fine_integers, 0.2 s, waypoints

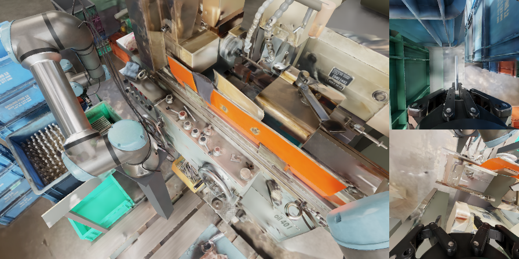R 375 -505 723, 47 -1 -88, 1 100 0, 88. L 210 1028 79, 3 -1 -100, 30 95 0, 12. Camera -227 57 1160, 46 26 -85, 49 -87 0
37500,-50497,72319,78,26489,-67,8753,20953,102827,7877,4758,30767,-49,1151

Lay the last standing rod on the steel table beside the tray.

37502,-50497,72325,78,26488,-68,8760,22294,102364,5992,4671,30229,-225,30
